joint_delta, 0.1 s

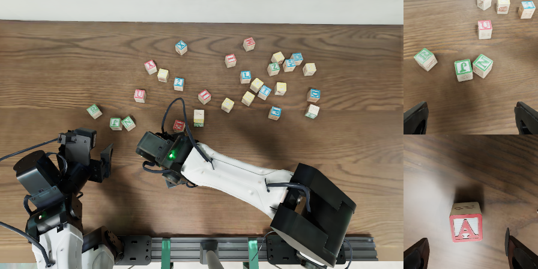R joints 60 113 79 -52 5 42, 202 66 62, 10 1 -99, 31 -95 2, 60. L joints 28 44 18 -16 31 26, 256 288 135, 81 -15 -57, -20 -98 -3, 69. Camera 62 34 787, 32 -2 -95, 0 -100 2

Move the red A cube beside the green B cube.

R475553517506452468499 L499491483500510494501
